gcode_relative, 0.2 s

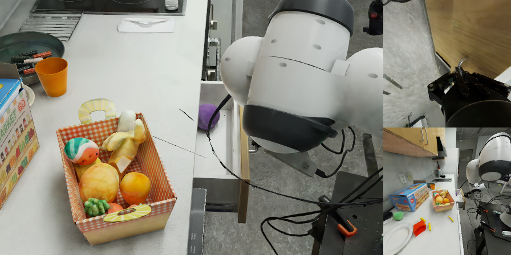R 401 -314 84, 60 -30 -74, 80 22 56, 9. Camera 216 692 959, 27 -73 -63, -94 -34 0

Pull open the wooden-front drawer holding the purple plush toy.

G91 G1 X-18.9 Y-6.0 Z0.0 A-0.4 B0.4 C0.0 S0.3
